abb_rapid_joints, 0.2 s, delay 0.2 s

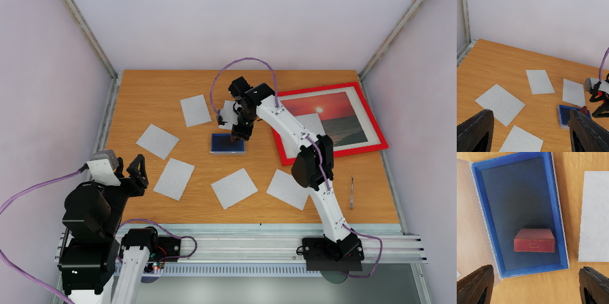R joints 35 143 137 -75 -11 -44, 408 13 85, 2 24 -97, 98 -17 -2, 61. L joints 1 23 53 -48 4 -15, 191 296 326, 95 -5 -30, 3 -97 26, 54. Camera -34 54 891, 41 -1 -91, 1 -100 1
T_ROB_R: MoveAbsJ [34.7,142.8,137.2,-75.4,-10.8,-44.3], vmax, fine, tool0;
T_ROB_R: g_MoveTo 61.0;
T_ROB_L: MoveAbsJ [1.2,23.2,52.9,-47.5,4.0,-14.9], vmax, fine, tool0;
T_ROB_L: g_MoveTo 54.0;

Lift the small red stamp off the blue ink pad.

T_ROB_R: MoveAbsJ [35.7,144.3,134.9,-70.8,-10.7,-43.7], vmax, fine, tool0;
T_ROB_R: g_MoveTo 61.2;
T_ROB_L: MoveAbsJ [0.5,22.1,52.5,-44.3,8.4,-14.5], vmax, fine, tool0;
T_ROB_L: g_MoveTo 54.6;
